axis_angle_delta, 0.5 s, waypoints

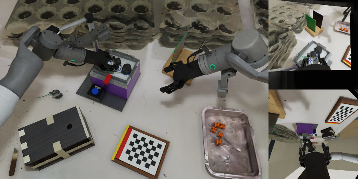R 472 -90 220, 18 65 -74, -96 26 -1, 71. L 601 87 149, 26 -71 -65, -94 -33 -1, 40. Camera 125 21 752, 51 -1 -86, -3 -100 0

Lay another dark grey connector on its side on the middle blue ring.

right rotation: -0.08 0.32 0.94 0.1; gripper: 7.2
left position: 0.0 0.0 -1.4; rotation: -0.23 0.92 0.33 0.4; gripper: 5.5
